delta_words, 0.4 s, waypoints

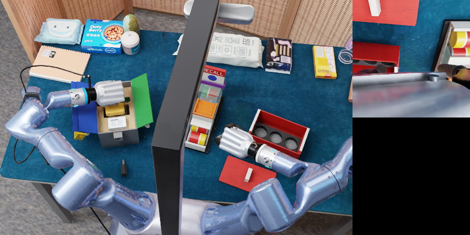R 196 1308 635, 12 91 40, -96 0 29, 76, tips -23 59 137, -29 153 136, -29 83 76, -47 87 73, -63 88 64. L -226 1357 820, -2 99 13, 99 0 15, 57, tips 33 71 137, 38 146 134, 36 85 76, 53 87 71, 71 91 66. Camera 1463, 0 87 48, 100 0 0

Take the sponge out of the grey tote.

R right 0 tipaway 0 open 6t500500500i500500500m500500500r500500500 L up 45 away 1 tipaway 0 close 7
